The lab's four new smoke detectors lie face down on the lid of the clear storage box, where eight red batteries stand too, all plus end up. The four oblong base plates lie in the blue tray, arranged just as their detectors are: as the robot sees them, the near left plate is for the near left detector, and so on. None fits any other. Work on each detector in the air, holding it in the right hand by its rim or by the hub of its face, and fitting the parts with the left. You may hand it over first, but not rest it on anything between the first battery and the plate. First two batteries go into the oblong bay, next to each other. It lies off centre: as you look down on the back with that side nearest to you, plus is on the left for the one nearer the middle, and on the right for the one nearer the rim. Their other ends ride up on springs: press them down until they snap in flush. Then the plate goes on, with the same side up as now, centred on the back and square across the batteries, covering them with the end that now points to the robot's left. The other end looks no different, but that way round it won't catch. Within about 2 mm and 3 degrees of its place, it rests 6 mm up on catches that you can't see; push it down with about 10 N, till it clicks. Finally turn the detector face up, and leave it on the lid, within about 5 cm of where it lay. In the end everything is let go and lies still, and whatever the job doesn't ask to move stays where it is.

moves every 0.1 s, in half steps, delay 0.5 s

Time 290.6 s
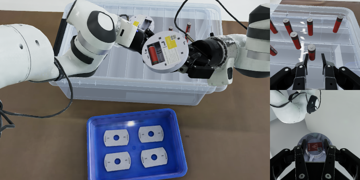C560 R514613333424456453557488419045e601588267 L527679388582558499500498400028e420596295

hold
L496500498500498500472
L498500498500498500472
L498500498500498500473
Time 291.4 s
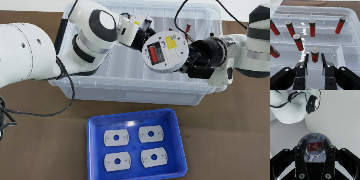C560 R514613333424456453557488419045e601588267 L528679389581558499499500400020e420596296

L496500496
L496500496
L496500496
L498492496
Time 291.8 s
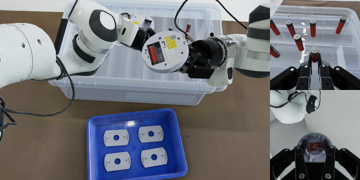C560 R514613333424456453557488419045e601588267 L528679389581558499500499400013e420596296

L498482496
L496458496496500500490
L496434496490498501490
L487410485478496504490
L478398475468492506490
L457400453461490511490
L443410436457488513490
L435424426457488513490
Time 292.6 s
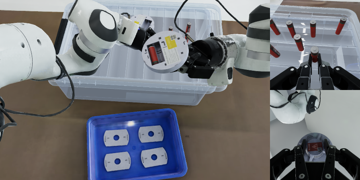C560 R514613333424456453557488419045e601588267 L528678389581558499501497400013e420596295

L433436422461488513490
L439452428467490512490
L439458426469490514490
L439456424467490514490
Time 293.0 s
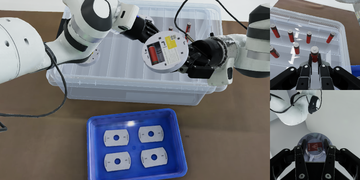C560 R514613333424456453557488419045e601588267 L526665385579560492505480402013e418593291

L443458430471490514490
L441454430471490514490
L439452428469490516490
L443456432471490514490
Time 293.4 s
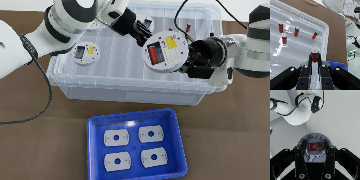C560 R514613333424456453557488419045e601588267 L518655376576562484513461409013e414589282

L441454430471488516490
L441454428471488516490
L443456432473490516490
L443454430473488516490
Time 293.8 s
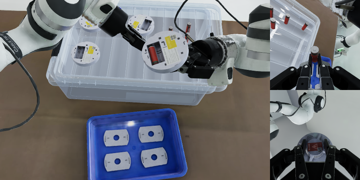C560 R514613333424456453557488419045e601588267 L511648366573564477521447418013e412587275

L441452428471488518490
L445456432475488516490
L439448424471488520490
L432444416467486522490
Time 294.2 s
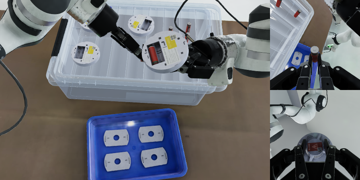C560 R514613333424456453557488419045e601588267 L504642357569566470530436429013e410585268

L430440415468484524490
L432440418470484524490
L443448430475488520490
L453440435473488522490
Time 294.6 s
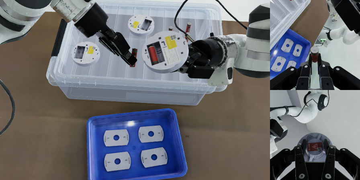C560 R514613333424456453557488419045e601588267 L497635348565567464540429442013e408585262

L460432439470486526490
L485412457466484530490
L508394477466484532490
L532384498466486534490
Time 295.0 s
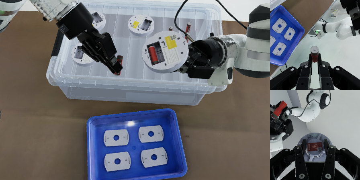C560 R514613333424456453557488419045e601588267 L488627336559567456553426458013e406584255

L549380513466488534490
L566398524464490535490
L574416531462490535490
L582448532462492533490
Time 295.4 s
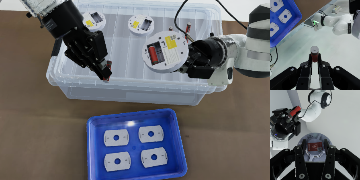C560 R514613333424456453557488419045e601588267 L484616326554567449568430479013e406584254

L582472528466494530490
L568486523474498524490
L555492518479498521490
L543494515485498519490
